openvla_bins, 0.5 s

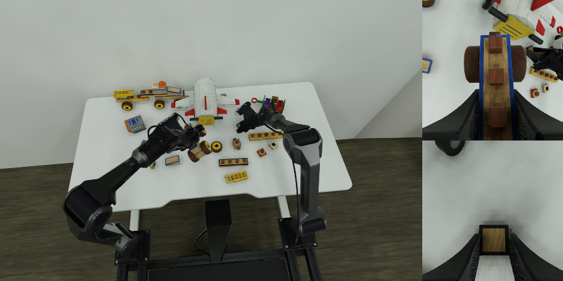R 147 -73 1178, -33 11 94, 75 -58 33, 30. L -69 -6 909, 28 -1 96, 81 -53 -24, 31. Camera 1007, -1 -50 -87

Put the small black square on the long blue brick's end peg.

123 122 85 121 119 133 0 116 128 131 164 125 158 0
